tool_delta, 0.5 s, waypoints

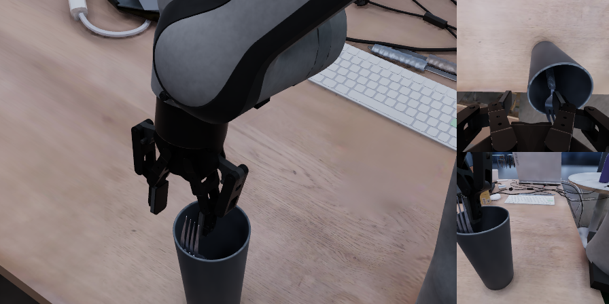R -52 633 480, -12 96 -25, 82 -4 -57, 54. Camera 802, 0 74 67, 100 0 0

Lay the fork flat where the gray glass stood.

R494532474503481506500
